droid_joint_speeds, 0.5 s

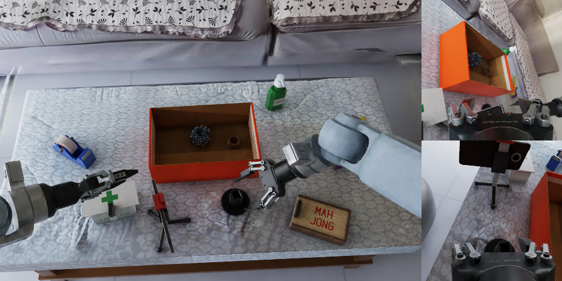R joints 20 40 -70 83 34 2 -53, 487 -97 104, -3 63 -77, 96 24 15, 71. L joints -12 -16 67 -100 -130 24 15, 507 164 190, 46 -79 -41, -14 -53 84, 76. Camera 116 -3 967, 52 -2 -85, -5 -100 0

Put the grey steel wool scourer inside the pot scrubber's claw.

[0.18, -0.02, 0.01, -0.13, -0.61, 0.08, -0.33, 0.30, -0.19, -0.48, -0.18, 0.26, 0.25, 0.28, -0.59, 0.27]
